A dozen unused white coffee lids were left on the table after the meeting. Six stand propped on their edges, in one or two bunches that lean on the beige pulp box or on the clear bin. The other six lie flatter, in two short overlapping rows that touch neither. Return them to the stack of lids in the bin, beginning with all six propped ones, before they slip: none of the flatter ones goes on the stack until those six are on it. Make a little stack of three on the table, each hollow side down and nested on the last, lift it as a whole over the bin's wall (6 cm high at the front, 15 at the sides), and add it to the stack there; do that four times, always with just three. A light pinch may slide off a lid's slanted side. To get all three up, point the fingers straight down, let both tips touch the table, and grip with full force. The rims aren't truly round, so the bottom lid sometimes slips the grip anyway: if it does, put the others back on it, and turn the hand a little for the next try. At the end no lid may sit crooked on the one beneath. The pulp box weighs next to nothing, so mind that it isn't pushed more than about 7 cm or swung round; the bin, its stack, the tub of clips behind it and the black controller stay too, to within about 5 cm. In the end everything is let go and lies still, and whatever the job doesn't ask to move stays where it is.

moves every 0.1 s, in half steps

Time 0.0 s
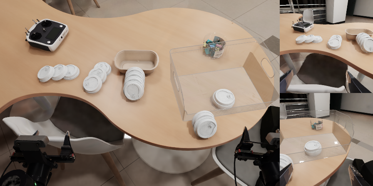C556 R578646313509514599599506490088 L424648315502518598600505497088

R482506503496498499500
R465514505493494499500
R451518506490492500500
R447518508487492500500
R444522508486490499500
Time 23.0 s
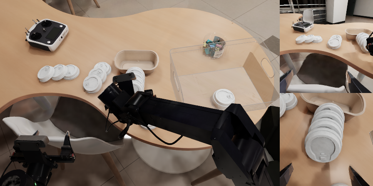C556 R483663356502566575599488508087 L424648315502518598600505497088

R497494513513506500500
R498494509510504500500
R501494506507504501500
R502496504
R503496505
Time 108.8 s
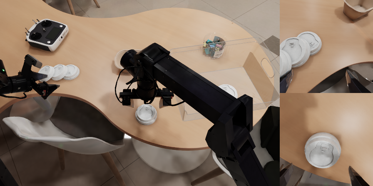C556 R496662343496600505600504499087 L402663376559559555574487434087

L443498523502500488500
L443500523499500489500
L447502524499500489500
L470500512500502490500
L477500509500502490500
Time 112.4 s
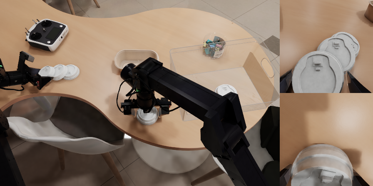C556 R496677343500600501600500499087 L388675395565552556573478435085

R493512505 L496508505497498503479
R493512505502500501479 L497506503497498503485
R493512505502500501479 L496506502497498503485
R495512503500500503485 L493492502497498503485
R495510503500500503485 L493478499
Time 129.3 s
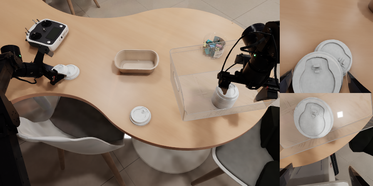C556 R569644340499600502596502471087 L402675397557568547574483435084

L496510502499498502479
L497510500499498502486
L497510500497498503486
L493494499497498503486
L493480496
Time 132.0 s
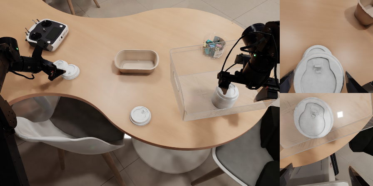C556 R569644340499600502596502471087 L408664393558569544573482434081

L562502478504508508490
L559504478502506510490
L554504475502506510490
L554504475502506510490
L556504473502508510490
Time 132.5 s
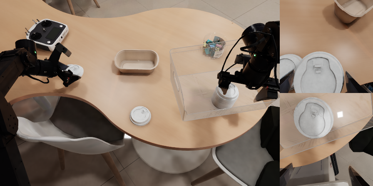C556 R569644340499600502596502471087 L425664385558571540567487427081

L555504470502508510490
L554506469501508508490
L554504469501508508490
L555506467501510508490
L553506466502510510490
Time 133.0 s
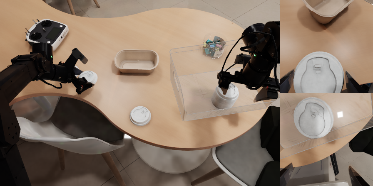C556 R569644340499600502596502471087 L440664376558573535560490420081

L552506465501508511490
L552506465501508511490
L552506462500510510490
L552508462500510510490
L550508461500508510490
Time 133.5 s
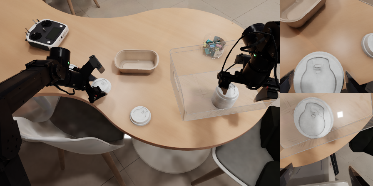C556 R569644340499600502596502471087 L454664366557577529552494415081

L550506461501508508490
L550506461501508508490
L549506460500508510490
L549508460501508511490
L547508458500508510490
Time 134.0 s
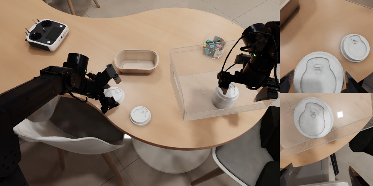C556 R569644340499600502596502471087 L467664355556580523543496410081

L547508458500508510490
L544508459500506510490
L525508476499502507490
L521508481501502506490
L519508480501500506490
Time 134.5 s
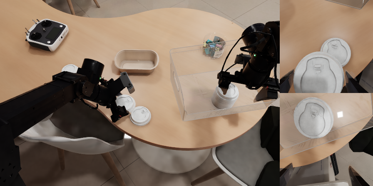C556 R569644340499600502596502471087 L476664348554582519537497407081

L521508478501500506490
L517506483501502506490
L512508489
L508508491
L505508491501498506490
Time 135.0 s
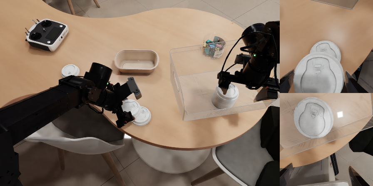C556 R569644340499600502596502471087 L481664342553583517534498406081

L505508494
L505508494
L505508494502498504490
L504506495
L500506500
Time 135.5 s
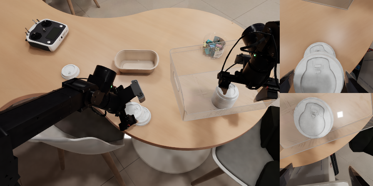C556 R569644340499600502596502471087 L484665340553583517533498406081

L496506505
L495506506
L495506506
L497506503
L499504502
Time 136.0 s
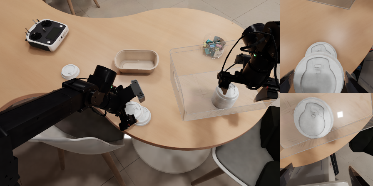C556 R569644340499600502596502471087 L483665341551584518534499406081

hold
hold
hold
L516516505498502499490
L531528513500502497490
L537536515502500494490
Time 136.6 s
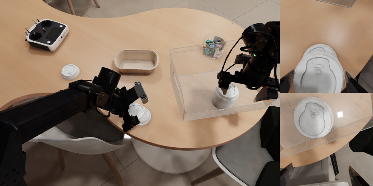C556 R569644340499600502596502471087 L486669342552584517534498406081

L536536516504500493490
L521536512
L509534505
L504516501
L504504501
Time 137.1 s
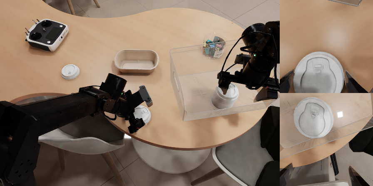C556 R569644340499600502596502471087 L490676343553583519534499406081

L503500500501500498514
L501500498500500500508
L501500498500500500506
hold
L500478500
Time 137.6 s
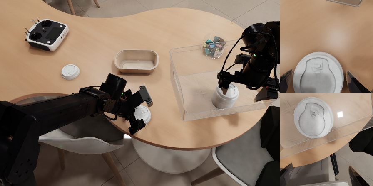C556 R569644340499600502596502471087 L490676343553582519534499406087

L500456500
L481444510500494500500
L464446522499490502500
L445464530496486502500
L437476533496484502500
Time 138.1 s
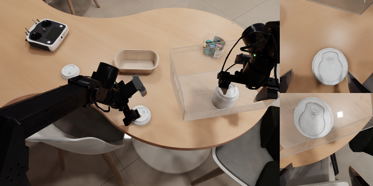C556 R569644340499600502596502471087 L485667347552583521539499408087

L438482535496482502500
L441484534499484502500
L441486537499482502500
L438488537497482503500
L437490539497482503500
